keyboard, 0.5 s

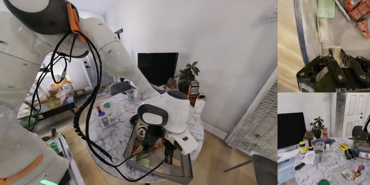R 105 485 201, -5 99 -11, 36 12 93, 25. Camera 567, -4 47 88, 100 8 0

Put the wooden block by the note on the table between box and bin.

> a4 r23 w3 q3 x25
